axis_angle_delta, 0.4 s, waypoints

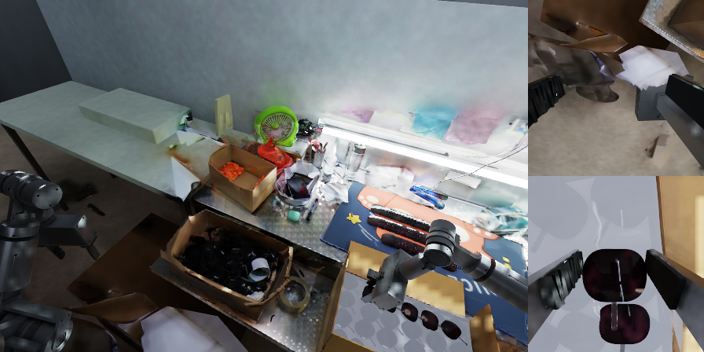R 436 -380 15, 15 23 -96, 83 -56 0, 57. L 483 526 146, 3 -2 -100, -2 -100 1, 96. Base. Camera 57 0 832, 76 -3 -65, -1 -100 3

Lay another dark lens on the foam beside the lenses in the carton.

right position: 0.0 0.0 -0.2; rotation: -0.07 -1.00 -0.01 0.6; gripper: 7.2
left position: 0.0 0.0 0.0
